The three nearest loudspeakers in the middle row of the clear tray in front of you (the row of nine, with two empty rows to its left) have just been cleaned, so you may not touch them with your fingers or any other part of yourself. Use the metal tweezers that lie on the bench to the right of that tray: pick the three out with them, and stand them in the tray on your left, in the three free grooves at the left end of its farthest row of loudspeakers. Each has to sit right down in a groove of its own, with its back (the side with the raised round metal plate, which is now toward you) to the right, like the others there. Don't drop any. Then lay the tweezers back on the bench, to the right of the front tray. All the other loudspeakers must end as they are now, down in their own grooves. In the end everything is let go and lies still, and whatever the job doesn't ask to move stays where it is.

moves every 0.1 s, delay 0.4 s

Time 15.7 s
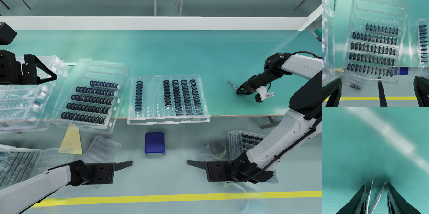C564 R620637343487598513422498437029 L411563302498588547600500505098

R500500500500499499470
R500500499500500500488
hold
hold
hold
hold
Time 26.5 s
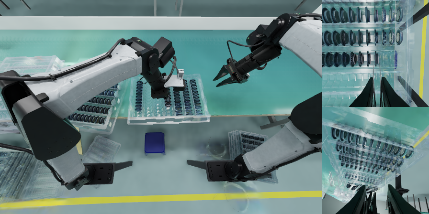C564 R563598328448585497531516406029 L508608315536593501506499400012

L502510505
L503509506
L503510505
L503507505
L504505505
L504505505
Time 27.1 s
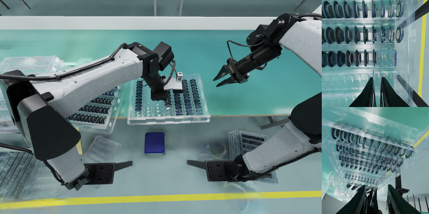C564 R563598328448585497531516406029 L507612314535594500506498400012

L503507504
L502507504
L503505504
L503502504
L503501504
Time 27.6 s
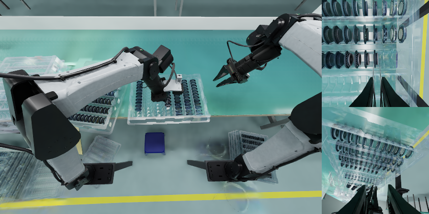C564 R563598328448585497531515406029 L507615314535594500506498400012

L502502503
L502502503
L502502503
L501501502
hold
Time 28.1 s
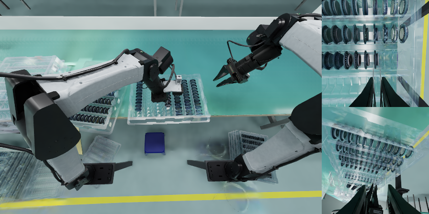C564 R563598328448585497531516406029 L508616315536593501506499400012

hold
hold
hold
L500500500500500500495
L500500500500500500495
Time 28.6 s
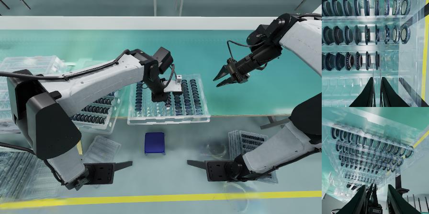C564 R563598328448585497531516406029 L508616315536593502506499400012

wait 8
L500493500
L500486500
L500467500
L499450501
L477450507500492499500
L453461510499484500500
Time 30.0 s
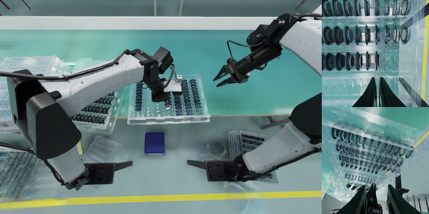C564 R563598328448585497531516406029 L508616315536593501506499400008

L428478512497476502500
L419479514498472501500
L420478516501471499500
L423478518503470498500
L425481520504470499500
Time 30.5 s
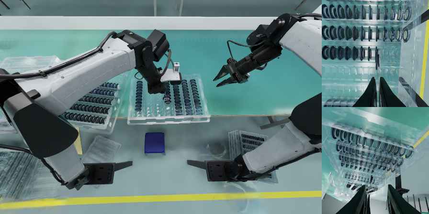C564 R563598328448585497531516406029 L497605320535594504518498402008

L427482522505471499500
L427483523505471499500
L426483523505471499500
L425482522504471500500
L425482521504471500500
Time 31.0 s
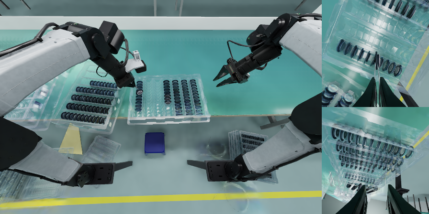C564 R563598328448585497531516406029 L464602328530594516555496417008

L426481522505471500500
L426481524504471501500
L427486525503471501500
L427491524501471501500
L434495519500473500500
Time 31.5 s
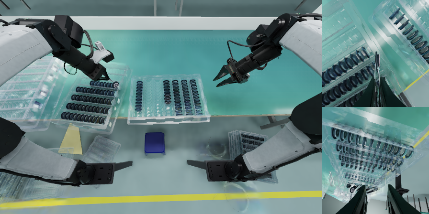C564 R563598328448585497531516406029 L431600336521594527583497445008

L441495516500476500500
L459502510500483500500
L472509505501489500500
L485511501501494500500
L492511502501497501500
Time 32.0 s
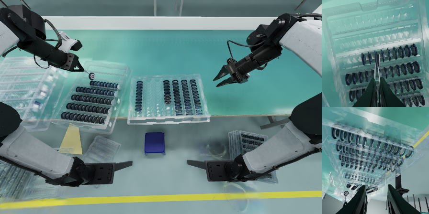C564 R563598328448585497531516406029 L401599345509593535598499478008

L496505503
L497500504502498501500
L497499503
L498499502
L498499501
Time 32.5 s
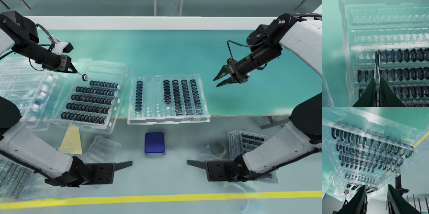C564 R563598328448585497531516406029 L395603345506594534599498487008

L498499501
L498499501
hold
hold
hold
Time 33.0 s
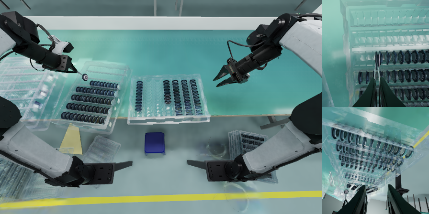C564 R563598328448585497531516406029 L394603346506594535599499487008

hold
hold
L497506499
L494512498
L494512498
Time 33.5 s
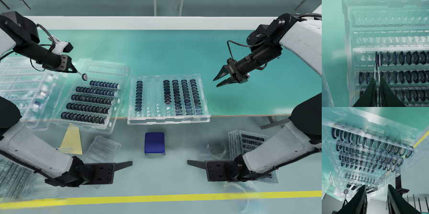C564 R563598328448585497531516406029 L394603346505593535599499488008

L496510501
L499507504503502501500
L501508504502502501500
L501505503502502501500
L501502504502502501500
L501504503502502501500
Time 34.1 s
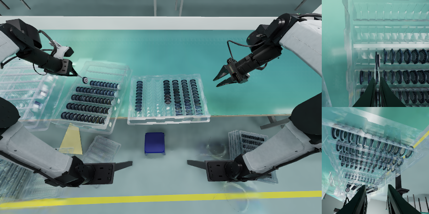C564 R563598328448585497531516406029 L392609345505594534600498490008

L502506502
L502507502
L501503502
L501500503
L501498502
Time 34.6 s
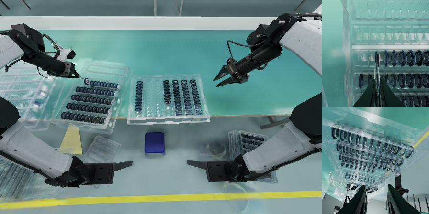C564 R563598328448585497531516406029 L392613345505594534600499490008

L502498502
L502498501
L502498501
L502498501
L502498501
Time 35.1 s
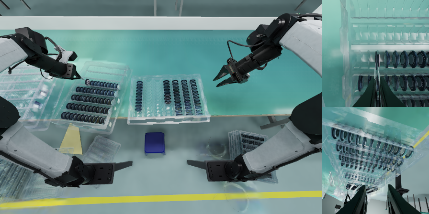C564 R563598328448585497531516406029 L392614345504594535600499490008

L501498501
L501498500
L501498500
L501498500
L500498500
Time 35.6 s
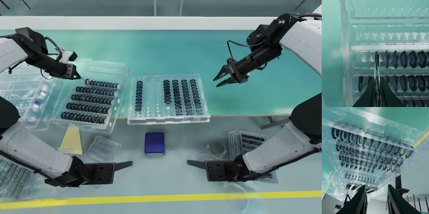C564 R563598328448585497531516406029 L392614345504593535599499489008

L500498500
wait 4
L504491501
L508484503
L507484503
L505485503
L502490502
L501492501
L500491501
L500491501
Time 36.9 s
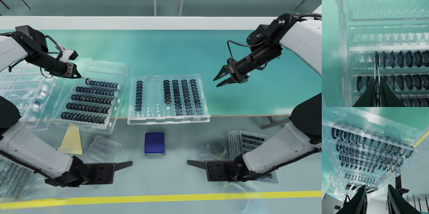C564 R563598328448585497531516406029 L393612346505594535599499487008

L500492502
L500494501
L500496501
L500498500
hold
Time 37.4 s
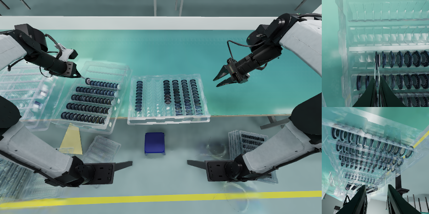C564 R563598328448585497531516406029 L393611346505594535599499488008

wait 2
L498502500
L496504499
L495505499
L495508499
L496511499
L497514499
L497514498
L497511499
L497509499
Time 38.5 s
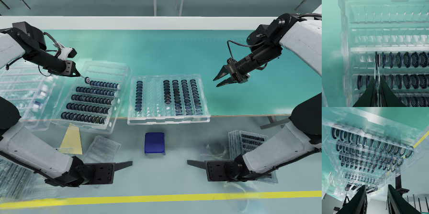C564 R563598328448585497531516406029 L393610346504593536599500489008

L497508499
L497508499
L497508499
L497507500
L498505500
L499504500
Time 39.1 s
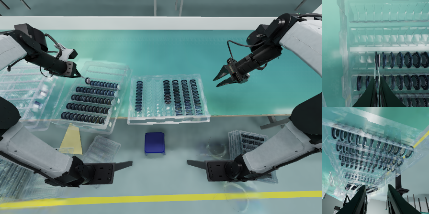C564 R563598328448585497531516406029 L393612346504593536599500489008

L501503499
L501503499
L501503499
L501502499
L501502499
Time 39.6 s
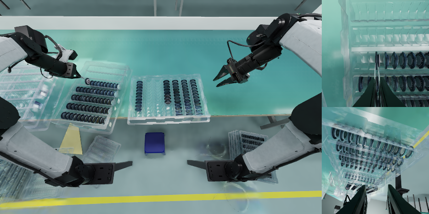C564 R563598328448585497531516406029 L392613346504593536599500489008

L501502499
L501502499
L501502499
L501502499
L501502500
L501502499
L501505499498500499500
L501508499498499498500
L501508499498499498500
L500510499497498499500
L500511499497499499500
L500511499497499499500
L500510499497499499500
L500509499
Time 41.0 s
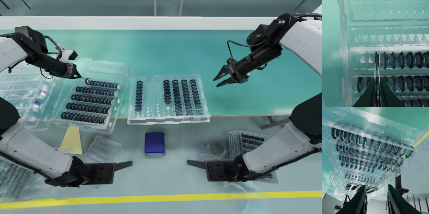C564 R563598328448585497531516406029 L393613346505593536599499488008

L500509499497500500500
L500509499
L500508499
L500507500
L499506500
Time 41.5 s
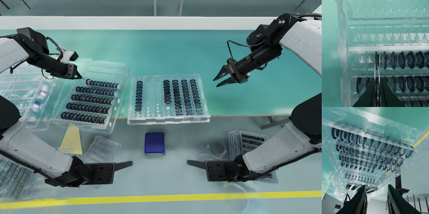C564 R563598328448585497531516406029 L393614346505593535599499488008

L499506500
L499505500
L499505500
L499505500
L499505500
L500505500
L499505500
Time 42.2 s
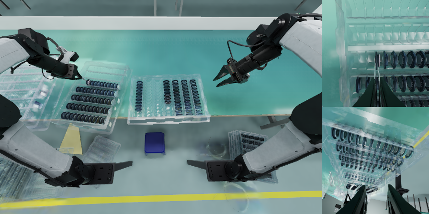C564 R563598328448585497531516406029 L393615346506594534599498488008

L499505500
L499504500
L499504500
L499504500
L499504500
L499499499
L498494499
L498481499
L499469499
L503462501
L508458503
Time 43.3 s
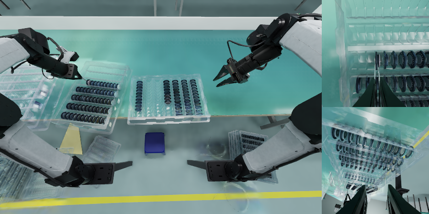C564 R563598328448585497531516406029 L393615346506594533599498488008

L505468501
L502482497
L500491495
L500491496
L501488498
